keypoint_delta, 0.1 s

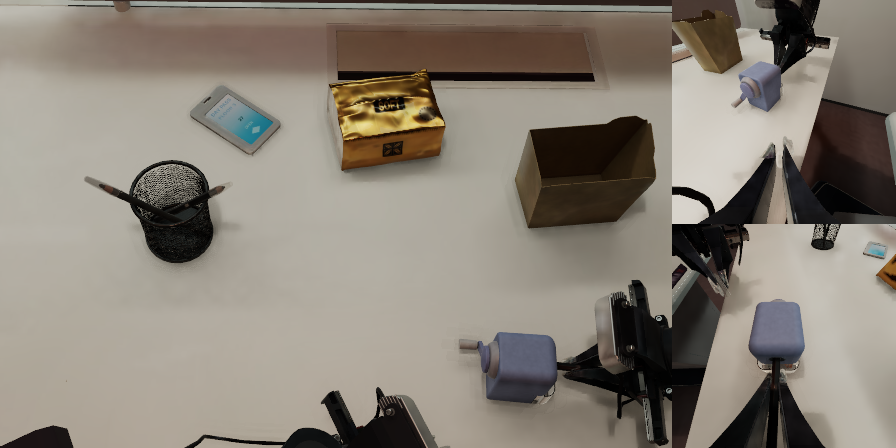R 290 813 290, -79 61 5, 7 1 100, 6. L 120 812 200, 83 41 39, 43 0 -91, 10. Camera 866, 3 87 50, 100 -3 0

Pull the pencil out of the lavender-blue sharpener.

R503499500503502507502502494 L500500500496500509504500491
